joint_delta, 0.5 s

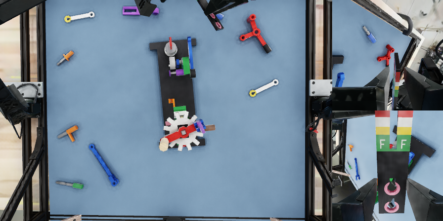R joints -48 115 104 -69 -45 17, 226 -94 196, -40 60 -69, 35 -60 -72, 34. L joints 36 122 109 -35 19 -88, 285 -32 199, 11 -72 -68, 40 -60 69, 17. Camera 4 2 697, -2 3 -100, 0 -100 -3

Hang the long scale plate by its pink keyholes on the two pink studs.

R500500500500500500466 L495515508509495493499
